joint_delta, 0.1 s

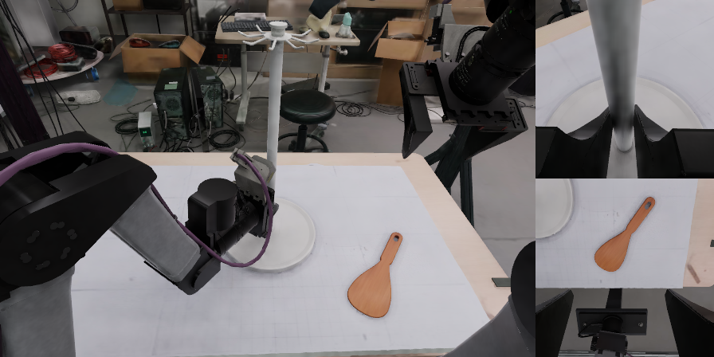R joints -11 85 110 -88 -6 -9, 272 -269 301, 46 2 -89, 0 -100 -2, 87. L joints -36 107 35 65 0 0, 379 -46 84, 80 -58 -12, -59 -81 1, 19. Camera -91 -6 548, 77 -5 -64, -4 -100 3

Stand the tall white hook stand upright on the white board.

L501508494497500504481
